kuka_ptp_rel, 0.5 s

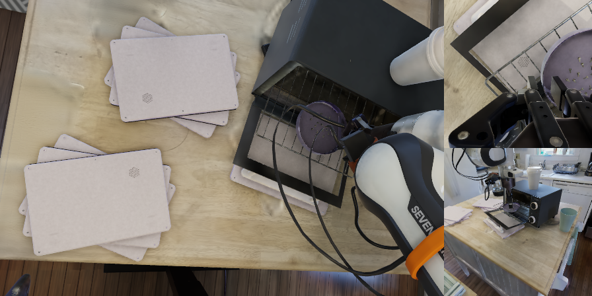R joints -21 8 -3 -129 -2 138 39, 491 -225 143, 0 -3 -100, 88 48 -2, 22. Camera 454 202 735, 7 -26 -96, -3 -97 26

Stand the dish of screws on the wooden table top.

PTP_REL {A1 0.05, A2 -0.13, A3 -0.16, A4 -0.12, A5 0.57, A6 0.18, A7 -0.57}
GRIP(23.2)
